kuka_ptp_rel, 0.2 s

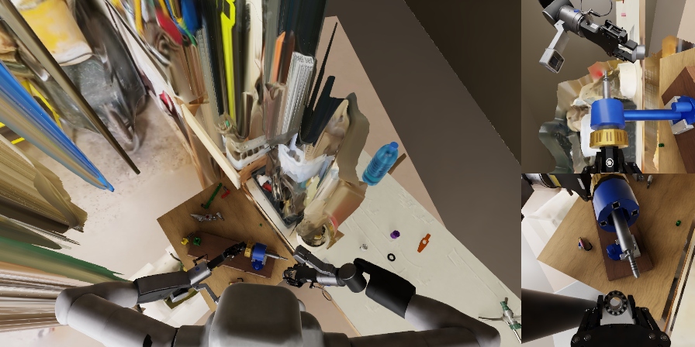R joints 54 81 -96 -128 60 21 15, 240 -93 48, 11 69 -72, 88 -41 -25, 36. L joints -45 67 110 -107 41 7 47, 318 85 98, 59 -81 -1, -1 0 -100, 24. Camera 37 12 1202, 47 2 -88, 5 -100 1

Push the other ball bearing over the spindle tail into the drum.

R: PTP_REL {A1 -1.49, A2 2.91, A3 -0.78, A4 -0.45, A5 2.98, A6 -4.50, A7 0.95}
R: GRIP(0.0)
L: GRIP(0.0)
